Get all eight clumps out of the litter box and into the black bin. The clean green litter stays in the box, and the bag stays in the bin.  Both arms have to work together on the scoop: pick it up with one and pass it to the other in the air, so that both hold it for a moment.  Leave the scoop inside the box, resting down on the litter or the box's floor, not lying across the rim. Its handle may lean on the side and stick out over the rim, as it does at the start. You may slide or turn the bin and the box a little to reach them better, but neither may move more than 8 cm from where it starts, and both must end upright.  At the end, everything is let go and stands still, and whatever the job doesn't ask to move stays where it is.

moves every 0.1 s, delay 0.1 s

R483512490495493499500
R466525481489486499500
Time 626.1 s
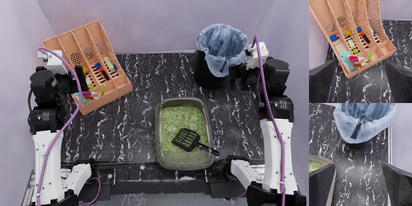C559 R578652371495537593598483512088 L417648373495527596600504505088

R452536472485479498500
R446541466482476497500
R448542464481476496500
R448543463481476496500
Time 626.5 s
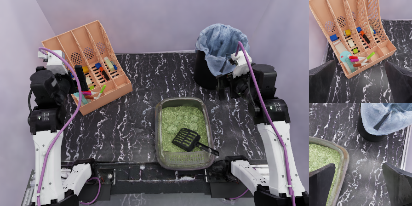C559 R562662364475550583592486536088 L417648373495527596600504505088

R449544463481477496500
R451545463481477496500
R457540468482480496500
R463535472484484497500
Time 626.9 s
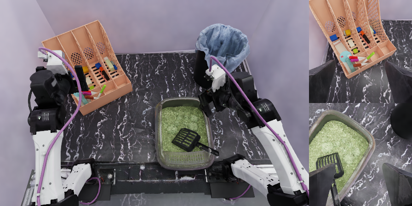C559 R547672354459563566580490559088 L417648373495527596600504505088

R471526479487488498500
R477521483490491499500
R487512489493496500500
R493506492496498501500
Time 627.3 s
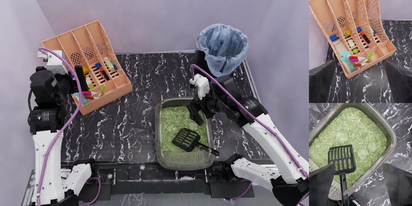C559 R538681349453572551570496571088 L417648373495527596600504505088

R497503495
R497503496
R497503496
R497503496
R498502496
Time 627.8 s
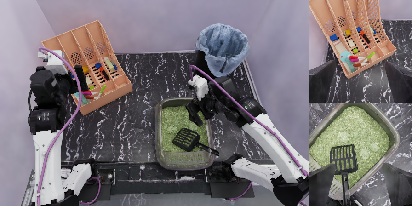C559 R538681348453572551571497571088 L417648373495527596600504505088

R498502496
R499501497
R499501498
hold
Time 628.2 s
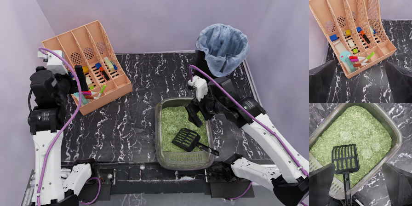C559 R537682348452572550570498571088 L417648373494527596600504505088

hold
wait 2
R504513489496498494491
R507527477491496488491
R511539467487495482485
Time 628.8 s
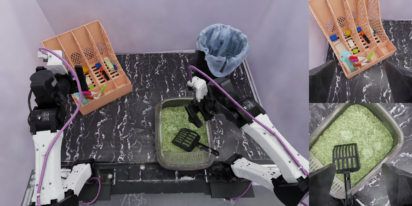C559 R537683346452574547569498572083 L417648373494527596600504505088

R516544464486496479491
R519545464486497478486
R521544465486498477491
R520538469488498479488
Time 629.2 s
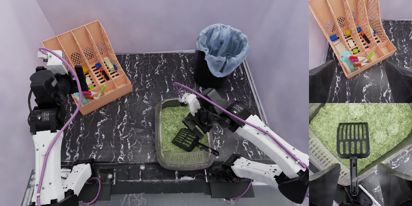C559 R538696334462587531562499579067 L417648373494527596600504505088

R519533473489499481493
R516525480493500485493
R514519485495501488500
R511510493498501492500
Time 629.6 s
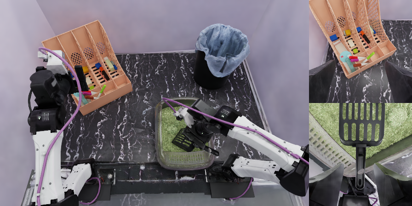C559 R541707325477596517557499582055 L417648373494527596600504505088

R509505498499502494500
R507501501501502496500
R507500501501502496500
R507500502501501497500
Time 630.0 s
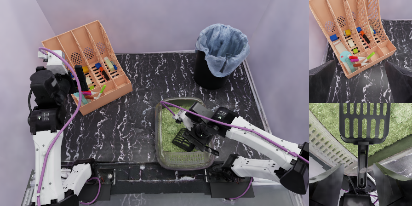C559 R542708324479597516558499582055 L417648373494527596600504505088

R507500501501501497500
R506500501501501497500
R504500501
R503500501
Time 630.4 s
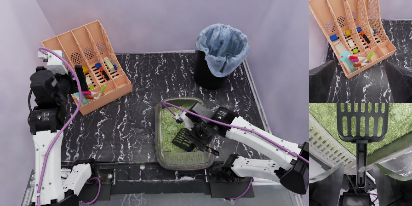C559 R543708324482597516558497581055 L417648373494527596600504505088

hold
hold
hold
hold
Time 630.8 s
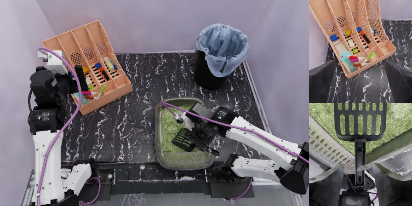C559 R544708324483597517559496581055 L417648373494527596600504505088

R500507502496502496490
R501515503491505491490
R502523502488504487487
R502526500486504485494
R502522499488502487500
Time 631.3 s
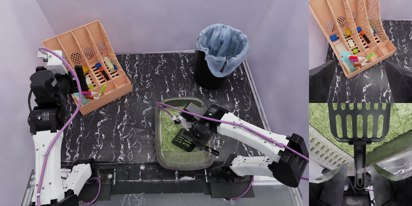C559 R545715324497600506560498580040 L417648373494527596600504505088

R501518499491502490500
R500513501494501493500
R499509501495501495500
R499506502498501498500
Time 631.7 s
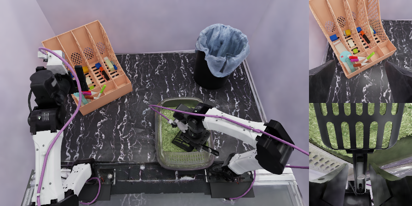C559 R545719323506600498560498580040 L417648373494527596600504505088

R499505501
R499505500
R499504500
R499504500
R499505500
R499505500
R499505500
R499504500
R499504500
R499504500
R499505500
R499505500
R498505502498501500491
R497505504498501500491
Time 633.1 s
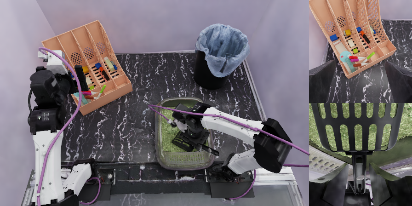C559 R545719324508600497560498580039 L417648373494527596600504505088

R497505503498501500493
R498503502
R497502501499501501469
R497502501499500501469
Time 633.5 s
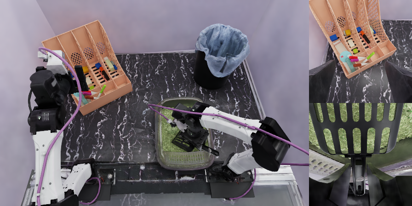C559 R545720324508600497561498580027 L417648373494527596600504505088

R498501501499500501478
R498501501499500501478
R498501502499501501478
R498501502
R498501502
R498501502
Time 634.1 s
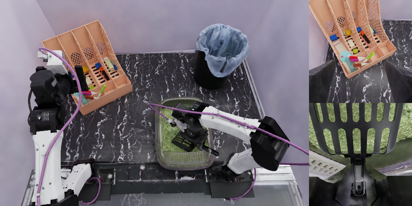C559 R545720324508600496561498579023 L417648373494527596600504505088

R498501502
R498501502
R498501502
R498501502
R498501502
R498501502
R498501502
R498501502
R498501502
R498501501
R497497504503500503490
R496493506505500505490
R494482508509500511490
R492472510514499516490
R489457513516503519490
R486447514517506519490
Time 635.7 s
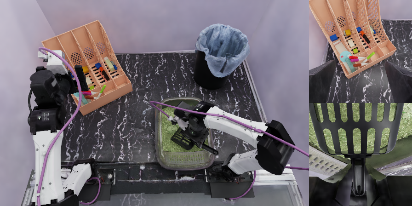C559 R544717326500600502562498578023 L417648373494527596600504505088

R482449516513513515490
R479454516511519512490
R479466513506528508490
R479475513504534505490
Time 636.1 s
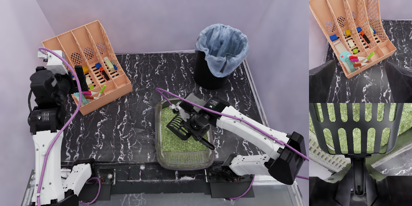C559 R539704330486598516570498571023 L417648373494527596600504505088

R477483514501539502490 L526504503500507499500
R475487514501542501490 L552508505500514497500
R474488514501544501490 L574513503500519496492
R474488514501546501490 L577513500500519495492
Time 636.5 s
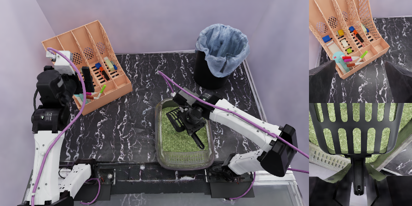C559 R532701334492598519590499543023 L428651373505529596600504493087

R474488514501547501490 L571512493501515495490
R474489514501547501490 L568511489501514494495
R474490513501547500490 L566516483500513495492
R476490512501547500490 L563520479499513495495
